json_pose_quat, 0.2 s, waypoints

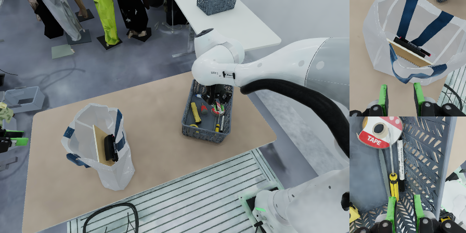R 464 -323 132, -36 -21 -91, -52 -76 38, 19. L 467 381 339, 17 -57 -81, -85 -51 17, 33. Camera 133 20 774, 48 -17 -86, -35 -94 -1
{"right": {"position": [0.464, -0.323, 0.132], "rotation": [0.161, 0.928, -0.306, -0.140], "gripper": 0.019}, "left": {"position": [0.467, 0.381, 0.339], "rotation": [0.221, 0.839, -0.446, 0.219], "gripper": 0.033}}

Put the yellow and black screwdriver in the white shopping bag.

{"right": {"position": [0.457, -0.327, 0.094], "rotation": [0.165, 0.928, -0.307, -0.134]}}
